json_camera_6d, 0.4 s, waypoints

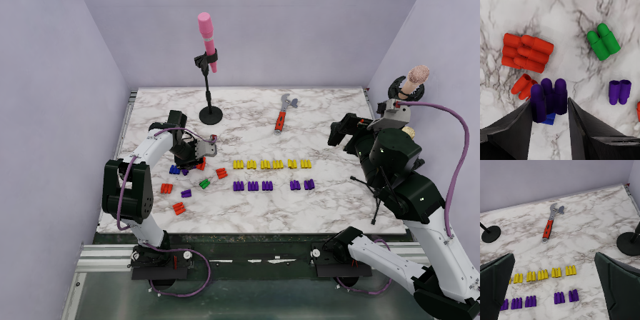R 288 -86 683, 3 -77 63, 98 14 13, 87. L -190 14 1001, 36 36 86, 12 90 -42, 34. Camera 947, 0 -51 -86
{"right": {"position": [0.288, -0.086, 0.683], "rotation": [0.190, -0.617, -0.764, 0.981, 0.141, 0.130], "gripper": 0.087}, "left": {"position": [-0.190, 0.014, 1.001], "rotation": [0.925, -0.254, -0.281, 0.119, 0.899, -0.422], "gripper": 0.034}}

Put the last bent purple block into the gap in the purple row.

{"right": {"position": [0.289, -0.086, 0.683], "rotation": [0.191, -0.616, -0.764, 0.981, 0.142, 0.131], "gripper": 0.087}, "left": {"position": [-0.077, 0.032, 0.994], "rotation": [0.793, -0.608, -0.048, 0.536, 0.732, -0.421], "gripper": 0.019}}
